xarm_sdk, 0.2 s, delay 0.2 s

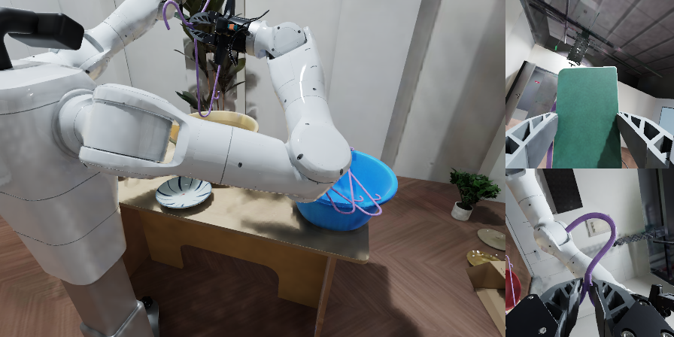R 376 -83 582, -3 99 14, 35 -12 93, 14. L 532 -92 730, -8 -93 36, -91 21 35, 58. Camera -286 -516 637, 79 33 -51, 38 -92 0
right.set_servo_cartesian([375.9, -82.7, 582.0, 81.3, -19.8, -175.6])
right.set_gripper_position(153)
left.set_servo_cartesian([532.1, -91.6, 729.9, 44.2, -59.8, 36.7])
left.set_gripper_position(622)

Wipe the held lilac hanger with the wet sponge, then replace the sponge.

right.set_servo_cartesian([375.8, -82.6, 581.9, 81.4, -19.8, -175.6])
right.set_gripper_position(0)
left.set_servo_cartesian([538.1, -58.0, 707.1, 44.6, -59.9, 36.4])
left.set_gripper_position(184)
